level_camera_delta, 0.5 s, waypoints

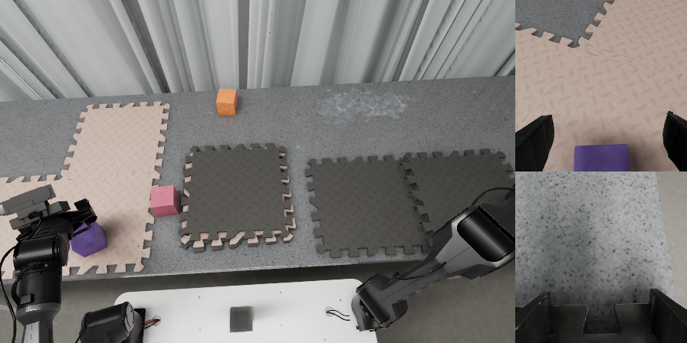R 714 760 313, 61 79 2, 3 0 -100, 72. L -451 643 293, -34 63 70, 90 0 44, 87. Camera 795, -2 85 52, 100 2 0

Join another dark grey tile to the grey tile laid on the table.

R502502504499501497488 L500500500500500500501
